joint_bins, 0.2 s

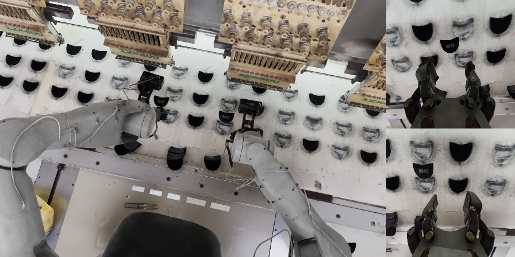R joints -36 -58 34 -95 -47 46 78, 505 -153 49, 43 1 -90, 4 -100 1, 64. L joints -18 -62 40 -90 -46 38 -15, 526 159 56, 45 -3 -89, -8 -100 0, 67. Camera 180 -44 1194, 26 6 -96, 21 -98 0

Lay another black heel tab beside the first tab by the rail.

135 110 124 148 125 128 126 135 139 111 123 160 119 134 121 143
